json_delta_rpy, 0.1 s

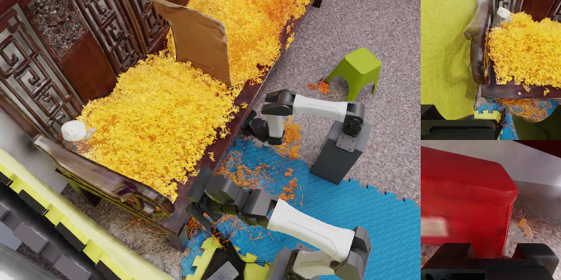R 467 -321 44, 88 -35 -33, -30 -93 21, 20. L 337 316 569, 75 2 -66, 2 -100 0, 73. Camera 149 631 1592, 23 -45 -86, -89 -46 0

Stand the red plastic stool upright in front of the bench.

{"right": {"position": {"x": -0.1, "y": 0.5, "z": 0.5}, "grip": 0.00}}
